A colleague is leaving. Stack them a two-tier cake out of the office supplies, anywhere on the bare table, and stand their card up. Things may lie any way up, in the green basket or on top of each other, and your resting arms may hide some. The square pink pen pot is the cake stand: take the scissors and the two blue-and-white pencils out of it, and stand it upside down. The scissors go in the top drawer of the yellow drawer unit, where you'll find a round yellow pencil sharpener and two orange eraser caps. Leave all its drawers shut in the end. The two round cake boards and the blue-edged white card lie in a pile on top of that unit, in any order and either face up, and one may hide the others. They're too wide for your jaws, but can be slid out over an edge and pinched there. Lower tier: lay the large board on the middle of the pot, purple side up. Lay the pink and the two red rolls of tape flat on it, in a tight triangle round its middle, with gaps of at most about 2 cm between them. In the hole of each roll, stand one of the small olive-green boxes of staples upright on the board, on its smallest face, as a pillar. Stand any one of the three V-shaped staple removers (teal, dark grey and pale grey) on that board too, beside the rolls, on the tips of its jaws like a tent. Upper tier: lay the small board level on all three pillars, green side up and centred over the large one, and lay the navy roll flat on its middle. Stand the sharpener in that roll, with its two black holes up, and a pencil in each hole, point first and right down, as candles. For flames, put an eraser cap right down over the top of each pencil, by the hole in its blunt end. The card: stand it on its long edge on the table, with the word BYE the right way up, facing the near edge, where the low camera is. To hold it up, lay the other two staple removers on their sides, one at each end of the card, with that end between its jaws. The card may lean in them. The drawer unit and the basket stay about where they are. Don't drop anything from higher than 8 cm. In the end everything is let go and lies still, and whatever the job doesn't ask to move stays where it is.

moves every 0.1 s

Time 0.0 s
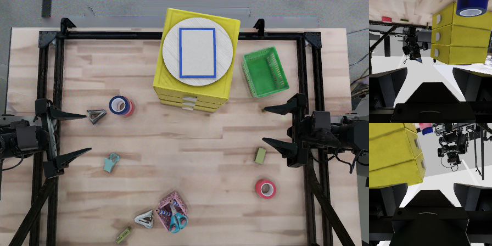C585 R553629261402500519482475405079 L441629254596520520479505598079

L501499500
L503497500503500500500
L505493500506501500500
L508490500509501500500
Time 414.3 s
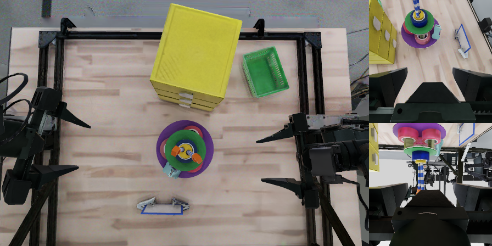C585 R542612239406534491510501401078 L451603246558580484474500403078

hold
hold
hold
hold
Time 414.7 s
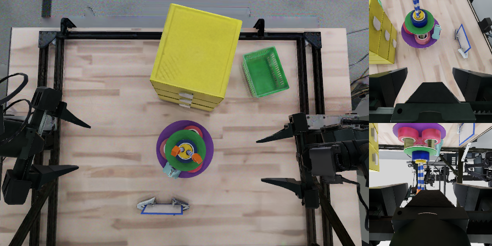C585 R542612239406534491510501401078 L451603246558580484474500403078

done
